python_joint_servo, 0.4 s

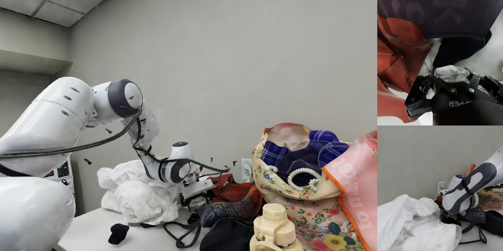R joints 23 41 -11 -103 17 164 -50, 724 150 24, 35 6 -93, -72 65 -23, 88. Camera -60 -444 427, 79 62 -1, 61 -78 -8
arm.servo_j([0.398, 0.723, -0.189, -1.796, 0.296, 2.865, -0.879])
arm.gripper.move(0.088)

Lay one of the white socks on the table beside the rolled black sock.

arm.servo_j([0.400, 0.722, -0.189, -1.795, 0.295, 2.863, -0.878])
arm.gripper.move(0.089)
